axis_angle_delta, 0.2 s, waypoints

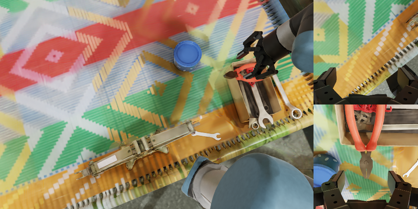R 392 -462 180, 5 40 -91, -99 13 0, 60. L 326 302 305, -1 -1 -100, -67 -74 2, 85. Camera 211 -94 888, 23 -9 -97, -37 -93 0

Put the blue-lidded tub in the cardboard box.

right position: 0.0 0.0 0.2; rotation: -0.11 -0.20 -0.97 0.6; gripper: 6.0
left position: 0.0 0.0 0.0
